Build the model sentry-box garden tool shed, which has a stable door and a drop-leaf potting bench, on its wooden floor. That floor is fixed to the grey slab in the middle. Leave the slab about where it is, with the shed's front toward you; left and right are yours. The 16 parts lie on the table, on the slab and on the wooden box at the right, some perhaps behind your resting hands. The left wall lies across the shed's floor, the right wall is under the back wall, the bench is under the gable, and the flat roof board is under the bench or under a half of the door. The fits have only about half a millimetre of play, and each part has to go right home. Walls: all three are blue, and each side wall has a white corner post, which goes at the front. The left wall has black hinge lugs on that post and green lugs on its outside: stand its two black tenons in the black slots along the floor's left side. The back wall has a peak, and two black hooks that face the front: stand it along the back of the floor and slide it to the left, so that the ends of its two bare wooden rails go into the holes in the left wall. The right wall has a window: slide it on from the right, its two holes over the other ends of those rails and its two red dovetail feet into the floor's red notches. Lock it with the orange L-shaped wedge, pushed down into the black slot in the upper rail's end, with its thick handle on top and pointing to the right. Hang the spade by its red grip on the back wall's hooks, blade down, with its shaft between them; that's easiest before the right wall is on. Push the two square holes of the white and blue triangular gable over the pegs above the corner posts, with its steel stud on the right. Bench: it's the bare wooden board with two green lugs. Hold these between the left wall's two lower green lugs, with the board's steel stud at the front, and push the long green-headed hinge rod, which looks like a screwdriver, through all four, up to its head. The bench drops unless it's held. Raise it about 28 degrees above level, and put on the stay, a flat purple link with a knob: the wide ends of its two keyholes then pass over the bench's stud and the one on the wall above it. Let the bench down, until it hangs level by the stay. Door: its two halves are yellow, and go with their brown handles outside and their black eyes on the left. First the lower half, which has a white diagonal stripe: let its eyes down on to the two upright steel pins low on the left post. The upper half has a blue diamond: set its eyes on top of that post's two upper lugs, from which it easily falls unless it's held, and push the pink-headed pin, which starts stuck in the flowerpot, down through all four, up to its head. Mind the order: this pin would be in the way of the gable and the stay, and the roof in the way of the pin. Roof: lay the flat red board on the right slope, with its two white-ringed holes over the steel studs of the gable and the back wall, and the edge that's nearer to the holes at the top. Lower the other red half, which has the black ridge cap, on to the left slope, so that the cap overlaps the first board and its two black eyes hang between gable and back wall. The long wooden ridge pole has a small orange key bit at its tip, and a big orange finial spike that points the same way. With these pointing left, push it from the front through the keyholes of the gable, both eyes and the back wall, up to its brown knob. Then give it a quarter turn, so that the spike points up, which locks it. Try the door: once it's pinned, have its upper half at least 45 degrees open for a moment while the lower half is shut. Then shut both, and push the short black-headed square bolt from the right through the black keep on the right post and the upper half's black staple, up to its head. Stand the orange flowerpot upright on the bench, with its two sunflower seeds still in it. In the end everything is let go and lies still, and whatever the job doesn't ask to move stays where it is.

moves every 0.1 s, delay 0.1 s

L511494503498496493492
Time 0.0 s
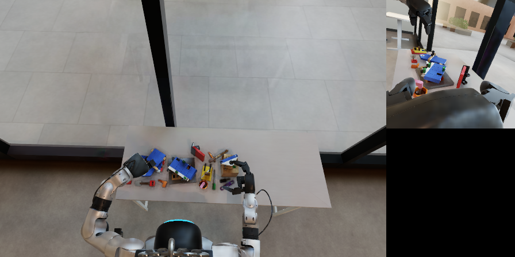C563 R543741318410511542539477589100e554735240 L446738321482597514589510545098e420713262

L522487506496491487492
L534486508494488483494
L539488509493486483500
L527493506495491490500
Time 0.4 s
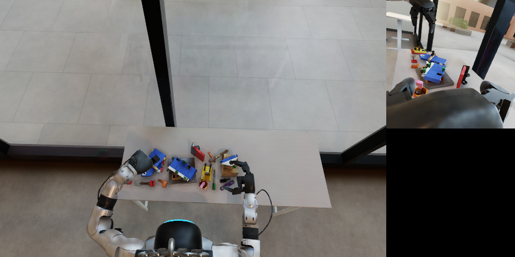C563 R543741318410511542539477589100e554735240 L454735323495600508584500554093e423716265

L526500506494491495500
L530504507494490498500
L536506508494489498500
L534511508497489502500
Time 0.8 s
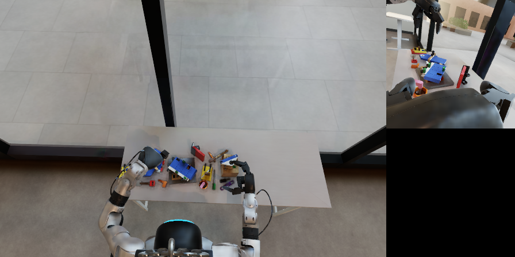C563 R543741318410511542539477589100e554735240 L465735325506600499577496564093e430720270

L534515509499489506500
L534518509500490508500
L530522509503490511500
L528526508506491513500
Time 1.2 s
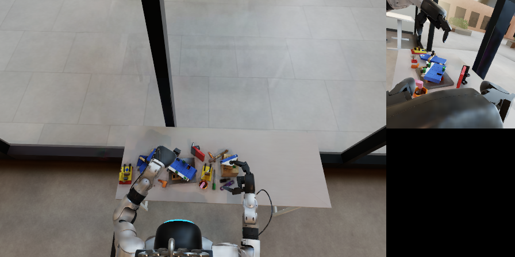C563 R543741318410511542539477589100e554735240 L477740328503600497568500573093e441724275

L527526508508492513500
L523524508509494512500
L518521508509495511500
L515517506509497510500
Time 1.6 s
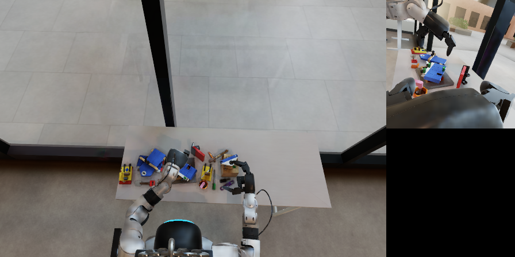C563 R543741318410511542539477589100e554735240 L486749330492600503560503580093e452726276

L513513505509498509500
L510506504507500507500
L508505503506501505500
L508504502505502504500
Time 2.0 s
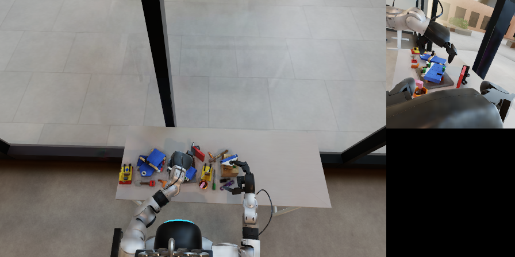C563 R543741318410511542539477589100e554735240 L489755331484598508555502583093e458728275

L507505502504501503500
L508506501504502504500
L507506501504502504500
L507505501504503504500
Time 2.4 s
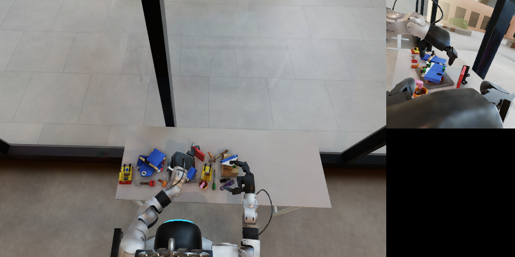C563 R543741318410511542539477589100e554735240 L490757332482598510554501584093e460728275

L507504501504503503500
L507501500503503502500
L506499500503503502500
L506497500502503502500
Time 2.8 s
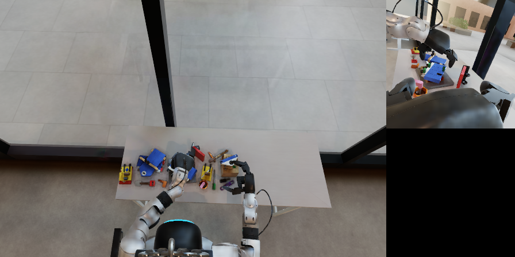C563 R543741318410511542539477589100e554735240 L490759333481597512554500584093e461728275

L506497499502503502500
L506497499502503502500
L506497499503503502500
L505497500502503502500
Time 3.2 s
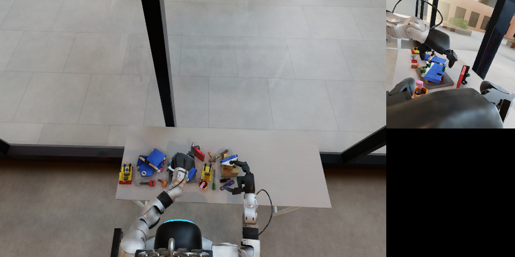C563 R543741318410511542539477589100e554735240 L490759332480597512554501584093e461728275

L504497500
L503498500
L502499500
hold
